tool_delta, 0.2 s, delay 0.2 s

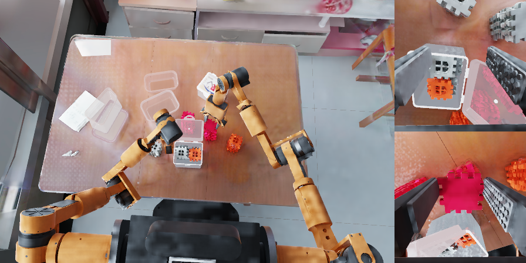R 70 1267 434, -7 99 -9, 84 0 -55, 51. L -106 1241 340, 1 100 0, -6 0 100, 62. Camera 1376, 1 95 30, 100 -1 0

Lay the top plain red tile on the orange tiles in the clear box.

R483553484504499536496 L535581500500500477506
